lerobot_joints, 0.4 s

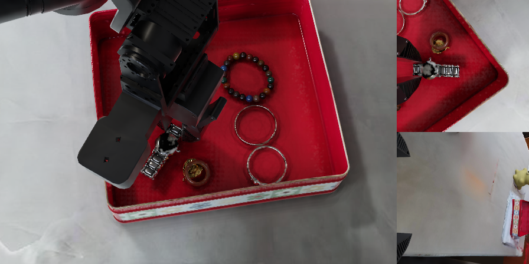R joints 8 -36 -47 -143 8 82 82, 376 -445 174, 77 28 -58, 36 -93 2, 94. L joints 82 157 77 -88 -13 -53 -70, 387 29 32, 0 0 -100, 49 87 0, 21. Camera 145 3 718, 32 0 -95, 0 -100 0
{"right_j1.pos": 8.1, "right_j2.pos": -35.8, "right_j3.pos": -47.2, "right_j4.pos": -143.0, "right_j5.pos": 7.9, "right_j6.pos": 82.2, "right_j7.pos": 81.6, "right_grip.pos": 100, "left_j1.pos": 82.2, "left_j2.pos": 157.4, "left_j3.pos": 76.6, "left_j4.pos": -88.1, "left_j5.pos": -13.0, "left_j6.pos": -52.8, "left_j7.pos": -69.8, "left_grip.pos": 22}

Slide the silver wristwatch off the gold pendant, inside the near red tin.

{"right_j1.pos": 8.1, "right_j2.pos": -35.8, "right_j3.pos": -47.2, "right_j4.pos": -143.0, "right_j5.pos": 7.9, "right_j6.pos": 82.2, "right_j7.pos": 81.6, "right_grip.pos": 100, "left_j1.pos": 82.5, "left_j2.pos": 155.8, "left_j3.pos": 76.5, "left_j4.pos": -88.2, "left_j5.pos": -14.3, "left_j6.pos": -54.1, "left_j7.pos": -69.0, "left_grip.pos": 0}
